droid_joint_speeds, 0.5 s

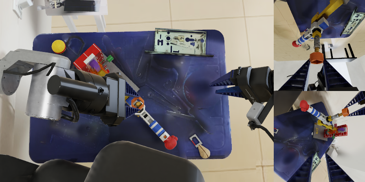R joints -48 -62 30 -83 -119 87 122, 359 -153 292, -25 73 -64, 24 68 69, 32. L joints -53 72 -38 -146 80 64 -102, 261 36 314, 16 -53 -84, 96 28 0, 32. Camera 138 -1 1166, 18 5 -98, 28 -96 0

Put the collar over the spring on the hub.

[0.00, 0.00, 0.00, 0.00, 0.00, 0.00, 0.00, 0.69, -0.05, -0.08, -0.08, 0.02, -0.08, 0.08, -0.05, 1.00]
